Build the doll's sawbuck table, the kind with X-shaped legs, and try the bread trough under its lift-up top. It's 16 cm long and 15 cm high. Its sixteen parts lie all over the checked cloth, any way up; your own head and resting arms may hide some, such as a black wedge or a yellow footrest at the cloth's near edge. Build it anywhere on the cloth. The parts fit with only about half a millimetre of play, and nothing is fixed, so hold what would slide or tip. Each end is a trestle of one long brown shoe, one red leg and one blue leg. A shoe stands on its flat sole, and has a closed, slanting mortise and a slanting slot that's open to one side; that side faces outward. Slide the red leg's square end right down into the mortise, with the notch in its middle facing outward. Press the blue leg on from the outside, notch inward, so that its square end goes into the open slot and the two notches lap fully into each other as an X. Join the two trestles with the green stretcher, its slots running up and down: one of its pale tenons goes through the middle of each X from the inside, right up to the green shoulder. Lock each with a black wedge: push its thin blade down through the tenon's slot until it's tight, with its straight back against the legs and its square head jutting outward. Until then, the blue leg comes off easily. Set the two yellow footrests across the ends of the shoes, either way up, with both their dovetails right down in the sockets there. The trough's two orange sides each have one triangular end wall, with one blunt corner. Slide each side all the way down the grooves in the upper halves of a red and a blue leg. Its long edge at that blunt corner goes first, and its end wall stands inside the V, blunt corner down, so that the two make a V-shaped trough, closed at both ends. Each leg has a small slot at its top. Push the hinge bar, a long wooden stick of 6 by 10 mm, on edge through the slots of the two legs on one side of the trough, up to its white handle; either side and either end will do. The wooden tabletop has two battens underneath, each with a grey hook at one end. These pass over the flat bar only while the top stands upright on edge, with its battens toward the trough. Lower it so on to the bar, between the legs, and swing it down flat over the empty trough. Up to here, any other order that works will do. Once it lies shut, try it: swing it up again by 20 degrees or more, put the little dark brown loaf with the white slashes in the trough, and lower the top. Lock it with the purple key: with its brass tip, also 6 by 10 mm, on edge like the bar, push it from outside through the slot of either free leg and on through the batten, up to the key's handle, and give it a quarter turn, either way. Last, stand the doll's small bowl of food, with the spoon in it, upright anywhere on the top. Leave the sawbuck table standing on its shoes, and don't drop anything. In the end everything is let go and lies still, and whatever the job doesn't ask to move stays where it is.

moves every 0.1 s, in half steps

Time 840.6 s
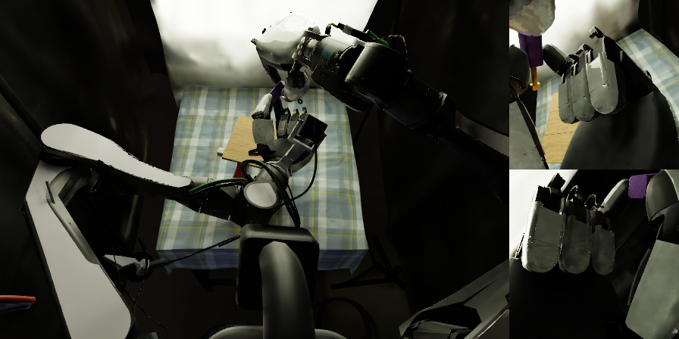C560 R517613365455589491552517416015 L513620360448487584561563548014

hold
hold
hold
hold
L501498499501500499522
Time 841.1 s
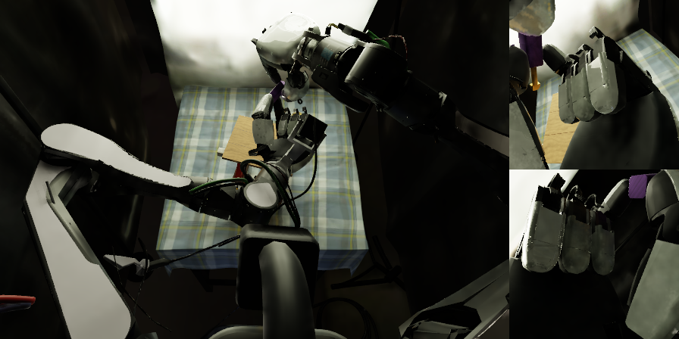C560 R517613365455589491551518416015 L513620360448486584561563548014

L501498499501500499522
L500498500500500500515
L499502499499498501511
L497504500497498500508
L500504500497500500506
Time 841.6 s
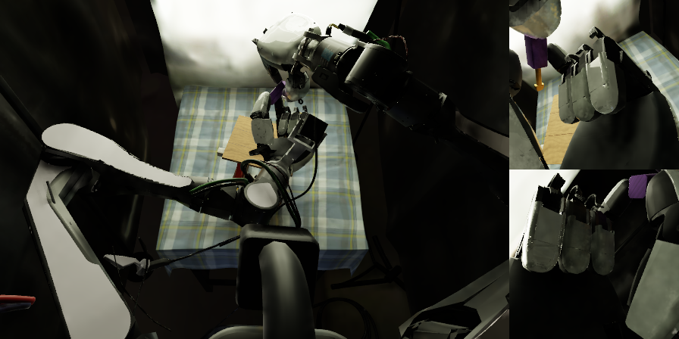C560 R518614365456589492551517416015 L513619360448486584562562549026

L500504500500500500506
L497504500500500500505
L500504500499500501505
L500504500499500501505
L500504500497500500505
L499504499497500500505
L499506499499500501505
L510510482497500500505
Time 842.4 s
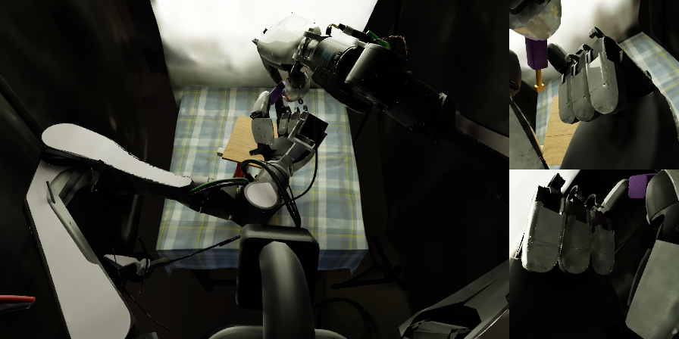C560 R517614365455589491551517416015 L513618360447486584562561549027

L519516465
R501478499504500504490 L528514457
R504456499510500510490 L533514456497504503500
R527460497506512519490 L533512453
R545476496502522523490 L531514449
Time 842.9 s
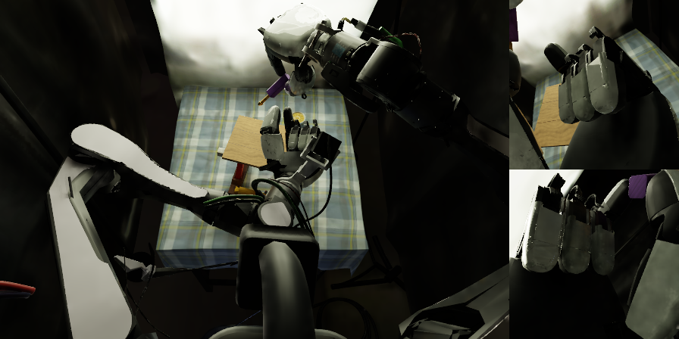C560 R520608364448585496545524414015 L518620351447485583561562550027

R557498496498526521490 L541524442498504504500
R557510496495526521490 L549534441500506508500
R545512496495518515490 L543534452498506510500
R545516496495520515490 L536544466501508521500
R548520493494526522490 L535556476505512531500
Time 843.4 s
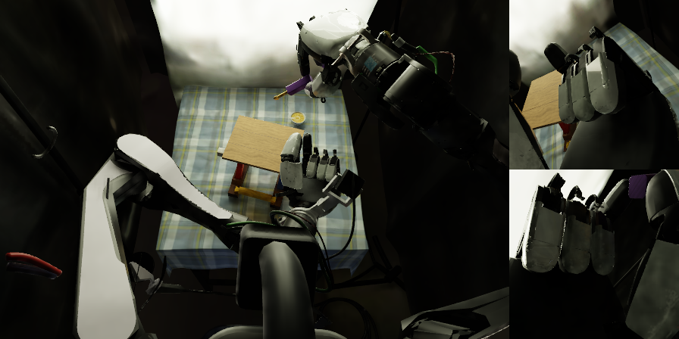C560 R530609364433574505523527407015 L528627340454477586557567548027

R553526492494528522490 L527566485505512534500
R557532490494528522490 L522564491505512534500
R557536490494528522490 L519558496506514536500
R557540488494530522490 L517558501506514536500
R556544486492530521490 L516562502505512534500
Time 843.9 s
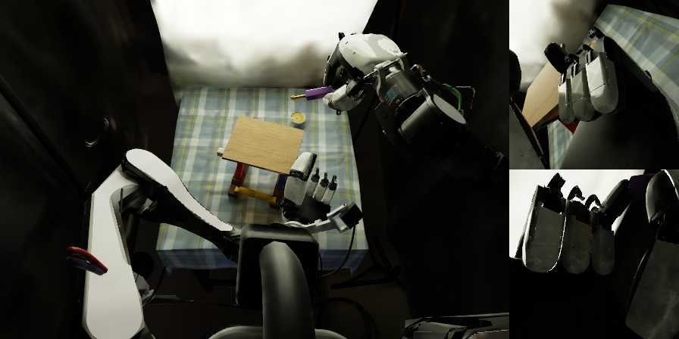C560 R541615363421558520494525403015 L534640339475460588539579547027

R557548485494530520490 L515562505506512536500
R551546485495524515490 L517564503505512534500
R546544484494518508490 L517566503505510531500
R539540486496516507490 L514556503503508524500
R536536488497516508490 L510546502501506516500
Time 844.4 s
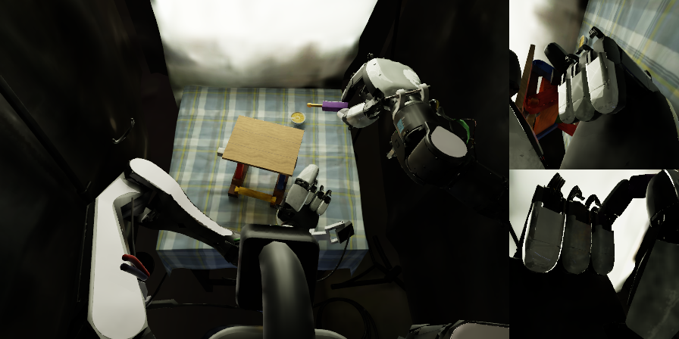C560 R550623360418546533473520406015 L538653340495451587522584549027

R534546487494512505490 L506526500500502508500
R536552486494510505490 L503512500
R540556487493512504490 L501506499
R544558486493512501490 L500506497
R524560488493506504490 L499506499
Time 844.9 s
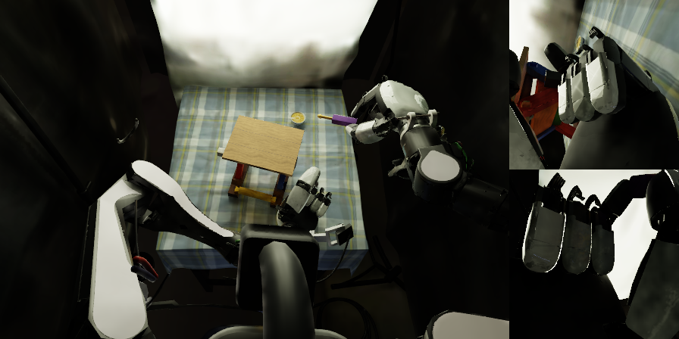C560 R557633358417539540463515408015 L539655340497450587521584549027

R509564489490498504490 L499506499
R502566490490494504490 L499506499
R499566490491494505490 L499506499
R488562493490494507490 L500506500
R480554497491492508490
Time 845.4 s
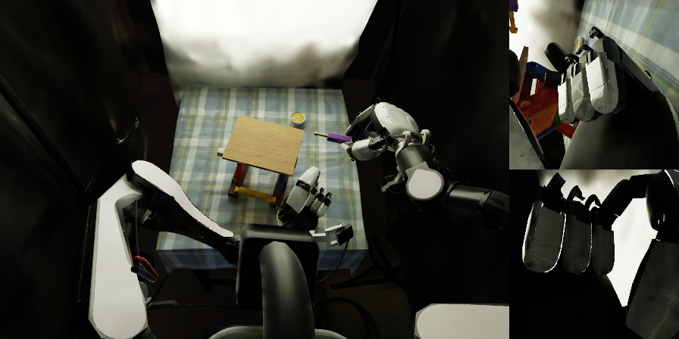C560 R556645356413535535465507407015 L539655340497450587521585549027

R475542499494492511490
R480536499496494507490
R484530498496496507490
R489518500497496503490
R492514500497496503490
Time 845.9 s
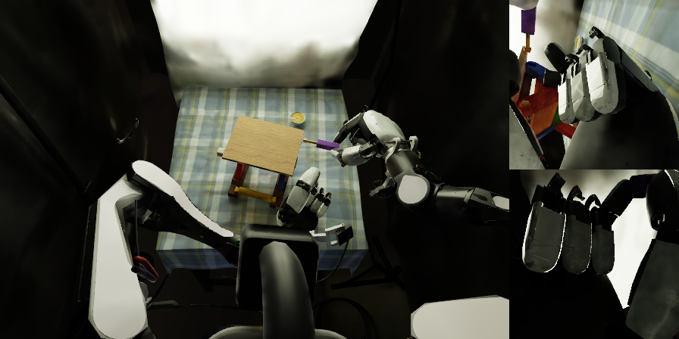C560 R551652356409529529470502405015 L539655340497451587521585549027

R490512501
R490514501498498504490
R487514501497498506490
R489514502498498504490
R491510503
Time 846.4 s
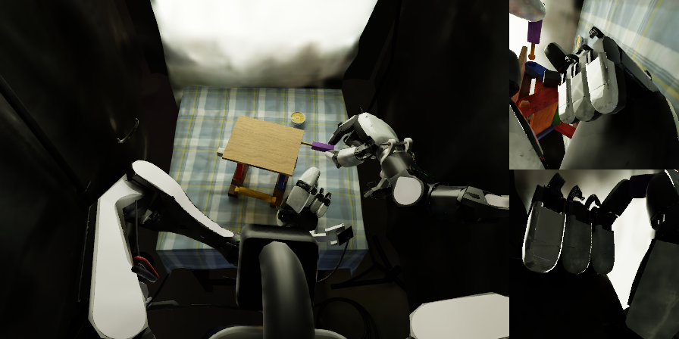C560 R548654357407526527472499404015 L539655340497451587521585549027

R496506501
hold
hold
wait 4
R494496500
R489492500499502499490
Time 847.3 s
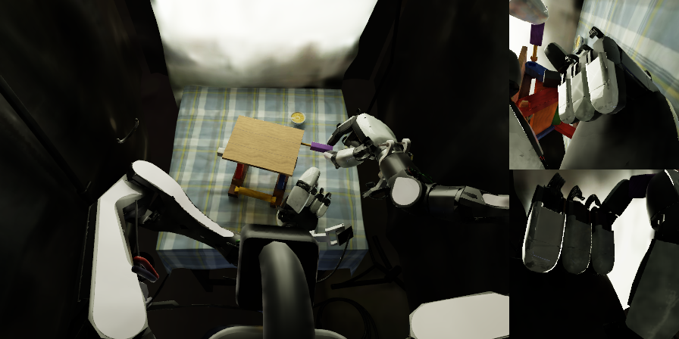C560 R548655357407526527472499404015 L539655340497451587521585549027

R490494498
R487492498
R494496497
R494498497
R497500497
R497500497
R497500497
R497498497
R497498497
R497500497
R496500498
R497500497
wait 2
R494500503
R493498507
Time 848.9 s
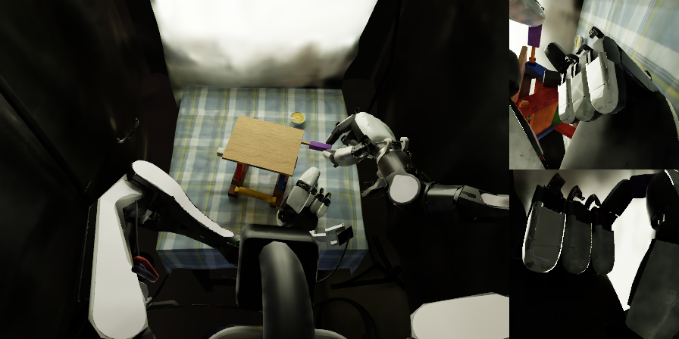C560 R547654357408527528471499404015 L539655340497451587521585549027

R487498507
R486498505
R484500504
R483498505
R487498504
